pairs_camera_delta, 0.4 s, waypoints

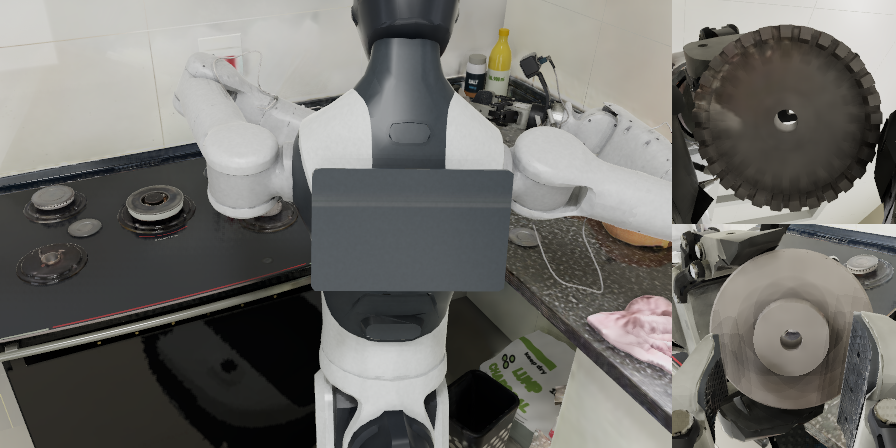R 279 -241 1352, -93 -25 27, 34 -35 87, 48. L 255 -239 1358, 90 -42 11, -35 -85 -39, 71. Camera 856, 0 -84 -55

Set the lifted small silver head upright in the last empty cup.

R: position x=+1 y=-1 z=+1 rotation rx=+0.0 ry=+0.3 rz=+0.3 grip=+1 | L: position x=-82 y=-60 z=+37 rotation rx=+23.3 ry=-6.3 rz=+0.2 grip=-41
